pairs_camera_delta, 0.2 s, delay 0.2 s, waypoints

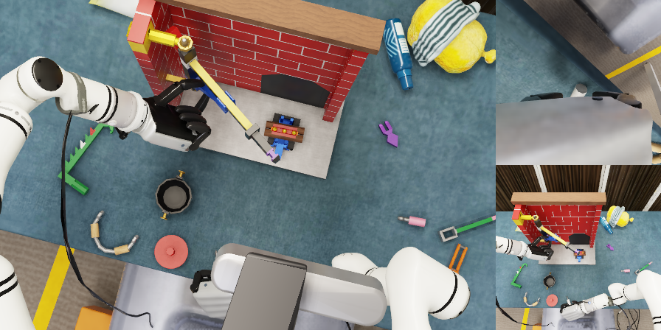R -55 224 1316, -6 -29 95, -87 49 9, 37, tips -13 71 129, -12 129 135, -17 90 80, -35 89 75, -54 94 72. L -71 -130 1116, 60 -76 27, 29 52 80, 14, tips 20 76 128, 23 115 133, 24 86 78, 40 87 71, 58 93 65. Camera 1360, 0 -18 -98

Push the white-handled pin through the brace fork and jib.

R: position x=-2 y=-4 z=+13 rotation rx=+0.9 ry=-0.1 rz=-0.1 grip=+7 thumb thumb_x=+0 thumb_y=+1 thumb_z=+0 index index_x=+0 index_y=-1 index_z=+0 middle middle_x=+0 middle_y=+0 middle_z=+0 little little_x=+0 little_y=+0 little_z=+0 | L: position x=-4 y=-4 z=+1 rotation rx=+0.1 ry=-0.5 rz=+0.1 grip=-14 thumb thumb_x=+0 thumb_y=+0 thumb_z=+0 index index_x=+0 index_y=+1 index_z=+0 ring ring_x=+0 ring_y=+0 ring_z=+0
